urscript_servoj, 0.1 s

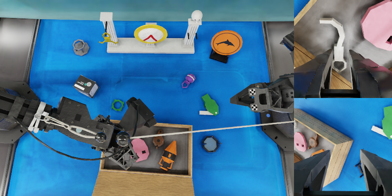R joints 10 -47 52 -17 51 92, 6 -222 205, 14 60 -79, 28 -79 -55, 37. L joints -14 14 18 0 58 -57, -97 90 66, 0 -1 -100, -72 -69 1, 19. Camera -137 -2 687, 28 1 -96, 2 -100 -1
servoj([0.1729, -0.8201, 0.9041, -0.3011, 0.8910, 1.6141]) # right
rq_move(121) # right
servoj([-0.2454, 0.2392, 0.3071, -0.0057, 1.0138, -1.0017]) # left
rq_move(186) # left

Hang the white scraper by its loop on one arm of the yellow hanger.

servoj([-0.2464, 0.2486, 0.3174, -0.0083, 1.0095, -1.0010]) # left
rq_move(187) # left
